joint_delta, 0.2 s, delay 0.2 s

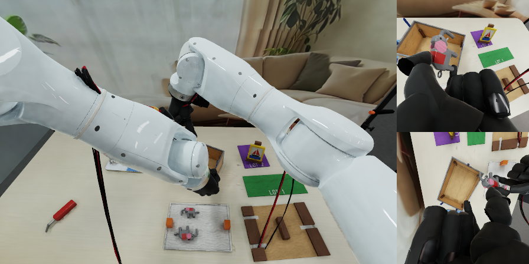R joints -7 -88 21 -52 -17 -41 77, 507 22 283, -42 -37 -83, -59 -58 56, 46, tips -15 -123 199, -13 -180 195, -20 -127 109, -5 -129 101, 11 -125 93. L joints -27 -84 47 -107 97 -28 6, 427 -12 195, 85 18 -49, -27 -66 -70, 42, tips -31 108 193, -31 161 188, -33 122 110, -15 126 104, -3 128 97. Camera 82 -11 704, 72 1 -70, 0 -100 -1

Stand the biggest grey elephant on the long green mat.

R520517439478532517464501m500500500r500500500l500500500 L478481504510510476507484t500500500i500500500m500500500
